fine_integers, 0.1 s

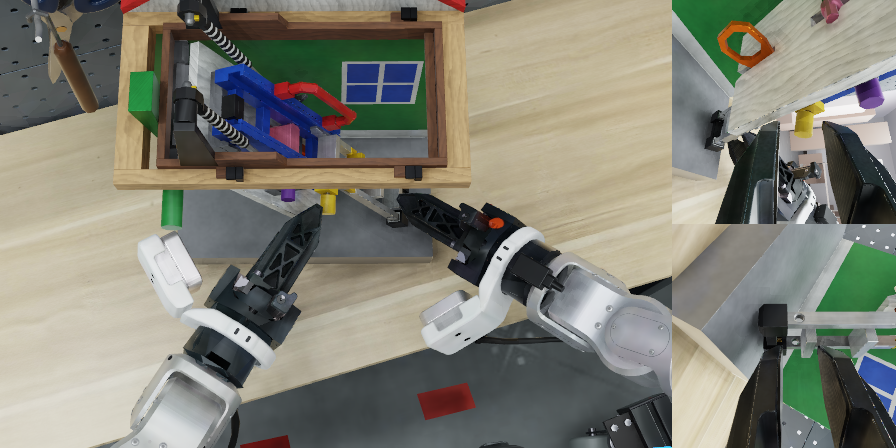R 309 -58 59, 73 55 -41, 14 47 87, 20. L 295 36 138, 71 -70 -12, -6 -23 97, 23. Camera 116 59 791, 26 -6 -96, -24 -97 0
30888,-5791,5937,6851,21050,11762,1960,29480,3629,13772,16724,5042,7392,2329

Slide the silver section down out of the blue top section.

30091,-6348,7044,6686,20845,11916,2024,28216,4255,14022,16611,5017,7225,2354
